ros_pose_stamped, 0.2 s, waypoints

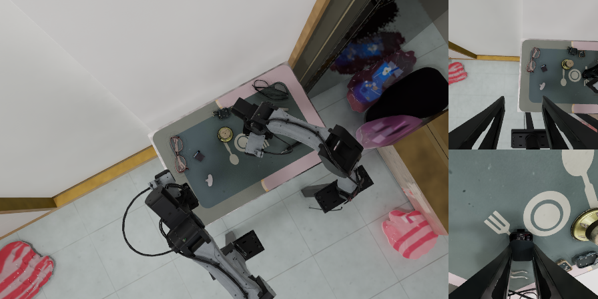R 335 -61 30, 0 0 -100, 65 76 0, 33. L 275 278 250, 47 0 -88, 2 -100 1, 58. Camera 193 158 1288, 11 -7 -99, -50 -86 0
right_pose: {position: {x: 0.3352, y: -0.0606, z: 0.0298}, orientation: {x: -0.349, y: -0.937, z: -0.001, w: 0.002}}
right_gripper: {position: 0.0331}
left_pose: {position: {x: 0.2752, y: 0.2778, z: 0.2504}, orientation: {x: 0.970, y: 0.010, z: 0.242, w: 0.005}}
left_gripper: {position: 0.0580}

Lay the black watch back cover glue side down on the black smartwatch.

right_pose: {position: {x: 0.3339, y: -0.0609, z: 0.0232}, orientation: {x: -0.357, y: -0.934, z: 0.003, w: 0.005}}
right_gripper: {position: 0.0292}
left_pose: {position: {x: 0.2751, y: 0.2778, z: 0.2503}, orientation: {x: 0.970, y: 0.010, z: 0.242, w: 0.005}}
left_gripper: {position: 0.0589}
